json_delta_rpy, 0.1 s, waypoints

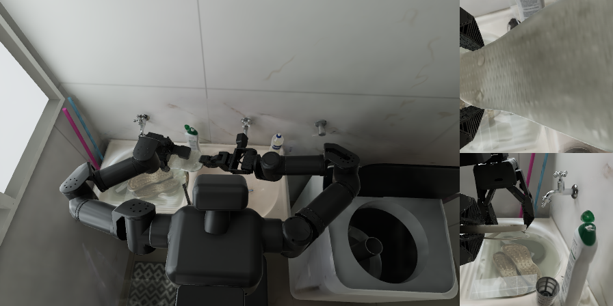R 367 106 287, 24 82 -52, -5 -53 -85, 7. L 411 259 187, 15 -3 -99, -96 22 -15, 66. Camera -196 -38 1363, 49 1 -87, 4 -100 1

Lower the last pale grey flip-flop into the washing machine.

{"right": {"rotation": {"roll": 0.1, "pitch": 0.0, "yaw": -0.2}, "grip": 0.00}, "left": {"position": {"x": 0.2, "y": -0.4, "z": 0.5}, "rotation": {"roll": 0.0, "pitch": 0.0, "yaw": -0.1}, "grip": 1.00}}
